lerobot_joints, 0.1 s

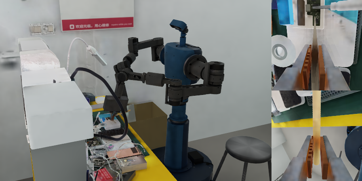R joints -5 105 -40 -68 -57 -122, 433 86 89, -1 63 -78, -21 -76 -61, 7. L joints -1 92 -41 -93 75 47, 539 134 71, 17 -22 -96, -98 -3 -17, 7. Camera 942 1678 833, -32 -88 -34, -94 34 0
{"right_j1.pos": -5.4, "right_j2.pos": 105.0, "right_j3.pos": -39.6, "right_j4.pos": -68.0, "right_j5.pos": -56.6, "right_j6.pos": -122.3, "right_grip.pos": 11, "left_j1.pos": -0.9, "left_j2.pos": 92.0, "left_j3.pos": -41.1, "left_j4.pos": -93.3, "left_j5.pos": 74.7, "left_j6.pos": 47.1, "left_grip.pos": 11}

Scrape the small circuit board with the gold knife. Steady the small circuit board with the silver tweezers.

{"right_j1.pos": -5.9, "right_j2.pos": 103.9, "right_j3.pos": -41.4, "right_j4.pos": -69.0, "right_j5.pos": -56.0, "right_j6.pos": -121.8, "right_grip.pos": 6, "left_j1.pos": -0.9, "left_j2.pos": 92.0, "left_j3.pos": -41.0, "left_j4.pos": -93.4, "left_j5.pos": 74.7, "left_j6.pos": 47.1, "left_grip.pos": 5}
